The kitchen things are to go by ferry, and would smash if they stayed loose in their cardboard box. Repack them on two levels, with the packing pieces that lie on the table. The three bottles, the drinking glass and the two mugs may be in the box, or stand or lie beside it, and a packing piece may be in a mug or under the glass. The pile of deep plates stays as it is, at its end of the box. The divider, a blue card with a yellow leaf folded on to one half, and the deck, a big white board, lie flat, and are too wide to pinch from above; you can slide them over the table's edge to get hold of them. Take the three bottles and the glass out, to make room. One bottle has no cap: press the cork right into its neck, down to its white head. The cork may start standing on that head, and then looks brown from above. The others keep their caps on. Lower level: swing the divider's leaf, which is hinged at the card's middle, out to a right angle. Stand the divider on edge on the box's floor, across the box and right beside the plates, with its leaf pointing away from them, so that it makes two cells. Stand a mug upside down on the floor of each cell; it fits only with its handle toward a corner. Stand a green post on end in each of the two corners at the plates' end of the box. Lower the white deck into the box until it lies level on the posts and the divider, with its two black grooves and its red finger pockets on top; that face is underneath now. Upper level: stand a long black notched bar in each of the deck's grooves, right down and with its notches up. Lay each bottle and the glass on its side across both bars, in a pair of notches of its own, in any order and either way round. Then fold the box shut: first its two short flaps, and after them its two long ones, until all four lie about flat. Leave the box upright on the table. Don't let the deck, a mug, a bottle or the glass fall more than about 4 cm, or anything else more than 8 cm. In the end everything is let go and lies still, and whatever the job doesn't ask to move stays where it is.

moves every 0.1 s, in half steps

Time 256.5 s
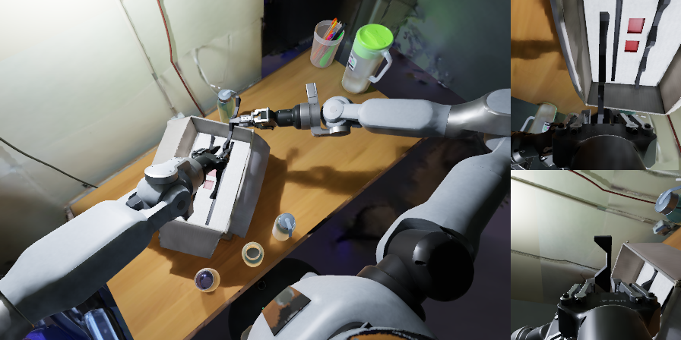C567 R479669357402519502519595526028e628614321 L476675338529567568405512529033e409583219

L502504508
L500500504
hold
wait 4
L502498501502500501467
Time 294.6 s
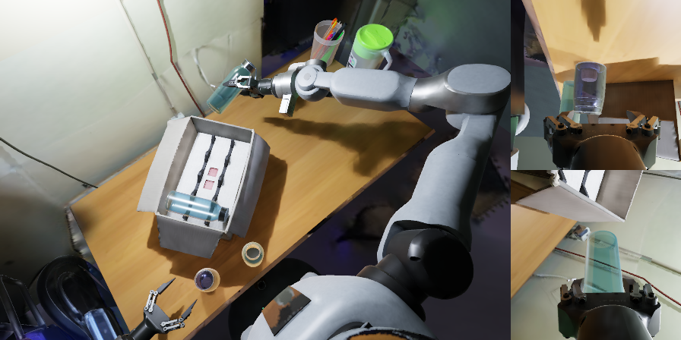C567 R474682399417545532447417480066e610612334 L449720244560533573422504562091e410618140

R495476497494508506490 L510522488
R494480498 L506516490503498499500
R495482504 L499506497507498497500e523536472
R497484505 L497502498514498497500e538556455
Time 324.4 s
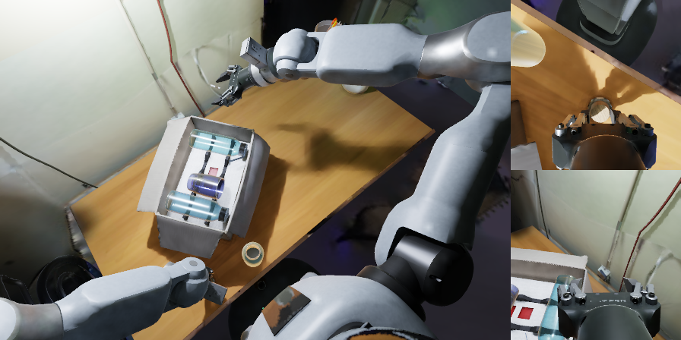C567 R464665380428567520513485598072e597581331 L461739246500600500464500407034e408594225

L499498502502500501466
L500498500500500500466
L500500500500500500466
hold
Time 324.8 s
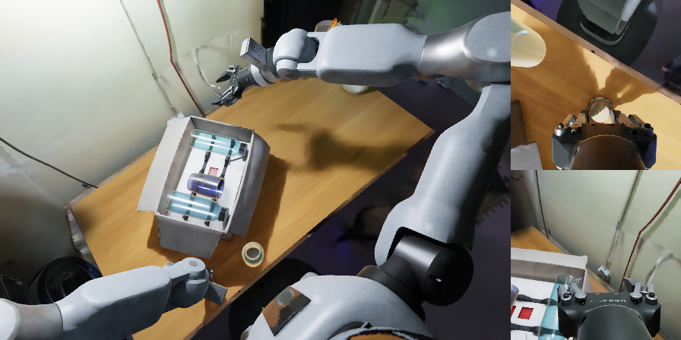C567 R464665380428567520513485598072e597581331 L461739246500600500464500407034e408593224

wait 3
R503498488496496502494 L499470502
R506494475492490505494 L501440503501500498490
R510492473491490506500 L506426506505502496490
R507494485495494504500 L506452502
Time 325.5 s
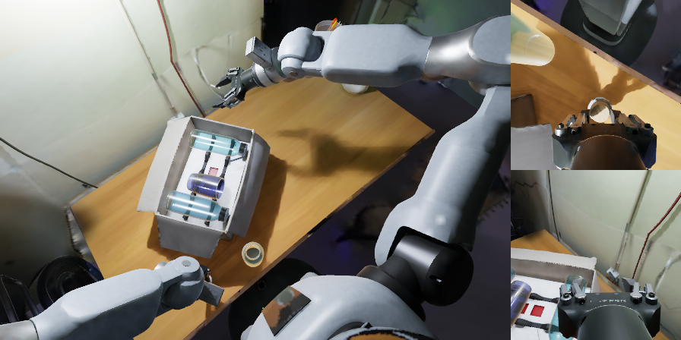C567 R465664375426566512508490599067e600583331 L460728248501600502464502407034e407585216

R508494484493494503500 L507454512507500493490
R506492475492490505500 L508440521514500485490e494456420
R510492478492490505500 L503430528517500485490e494456401
R507496485495494504500 L504456512511500490490
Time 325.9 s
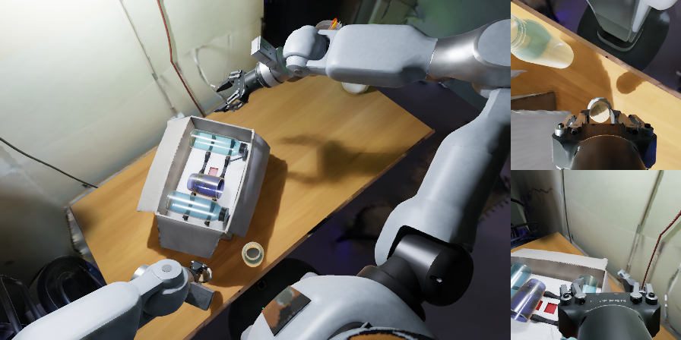C567 R467663370423564504501495600067e602584330 L461717252509599511465514407035e406578201

R506494487495494504500 L505458515512502489490
R508492477492492505500 L508444521515502484490
R511492476491492506500 L501434532520500484490
R507496485495494504500 L502460515511500490490
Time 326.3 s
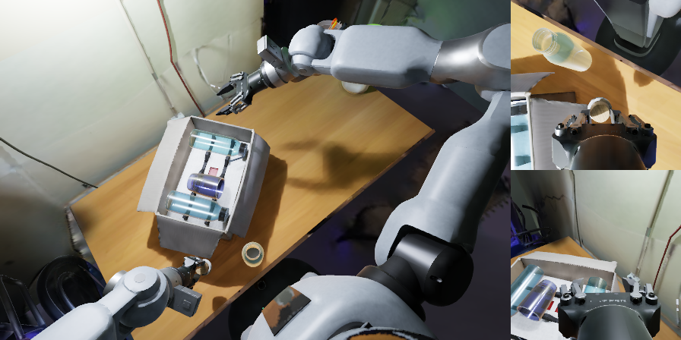C567 R468661366421561496496500600067e605585330 L462706257519596522466527410035e406577184

R507496485496494502500 L503460514511500490490
R508494477492490505500 L508444521517502485490
R509492475491490506500 L504434531520500484490
R506498490495496504500 L501460517511500490490
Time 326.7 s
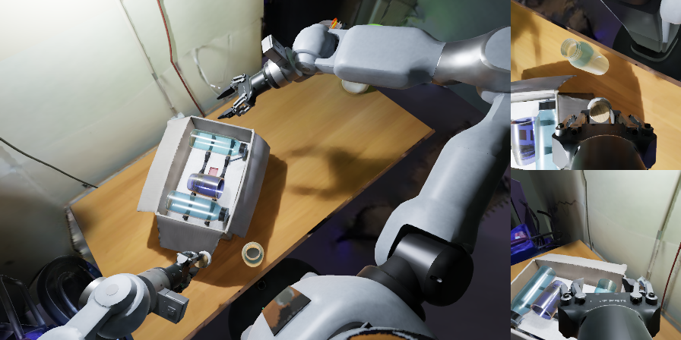C567 R469659361420558489489505599067e606587329 L463696261529590532469540414035e406580169

R507500485493494503500 L501460517511500490490
R509498475491490504500 L504444524517500485490
R511496476492490505500 L501434532521500482490
R510496473492490505500 L503436533519500481490
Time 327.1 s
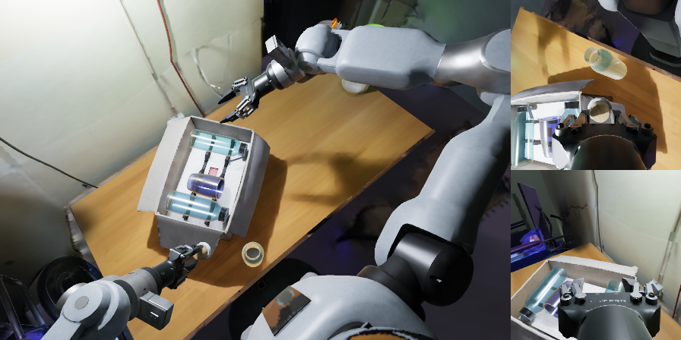C567 R471658356419555480482510598067e607588329 L464684266539582542473553420035e407586157

R510496473490488505500 L502436537521500482490
R509496475490490505500e507520504 L502444534520500484490
R509494475490490505500e508520503 L506444539521500482490
R512492467488488507500 L509442546523500479490
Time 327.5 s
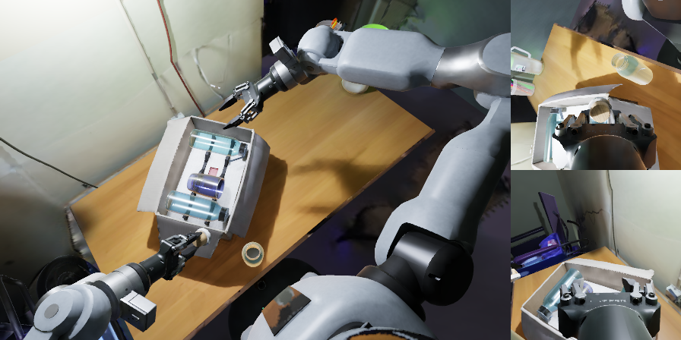C567 R473657349419550468473516595067e608591330 L466672274549569553481568429035e408592150

R507496478492490505500 L506458535518498483490e497530486
R509496475491490506500 L507462538519498481490e496526495
R510492466488486507500 L514454549527502477490
R508496477491492504500 L505472534517500485490
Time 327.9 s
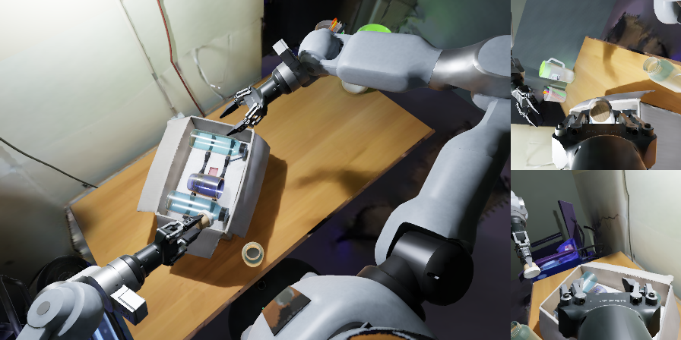C567 R475655343421544458464521591067e608592331 L468664282558553563492580440035e406597151

R507496478492492505500 L507480533517500485490
R511490464488486507500 L518468550526502478490
R514492459486484507500 L518474557526500474490
R513492461486484507500 L517478558526500474490
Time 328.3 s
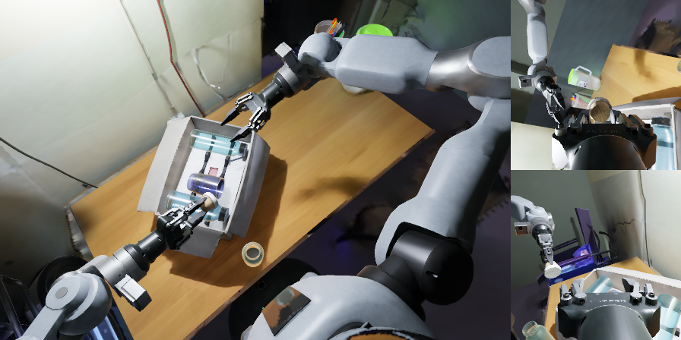C567 R477653337423537449455526586067e608594331 L471658291564533570504589454035e404596157

R513494461486484507500 L518484557526502474490
R511492460487484509500 L519484560528500475490
R510494462488484507500 L518486554525500476490
R510494466490488505500 L514490545520500480490
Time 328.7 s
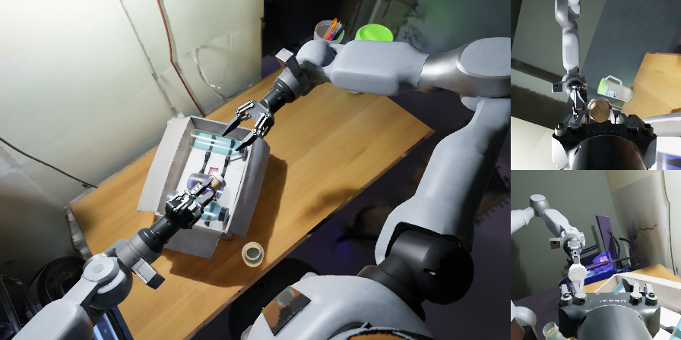C567 R480650327428527436443531576067e606596333 L476653304568504573522594475035e398600176

R507496474492490505500 L509492539517500485490
R505498484496494502500 L505496522510500492490
R503500488496496502500 L503496518507500493490
R502496485494494501500 L503490521510500492490
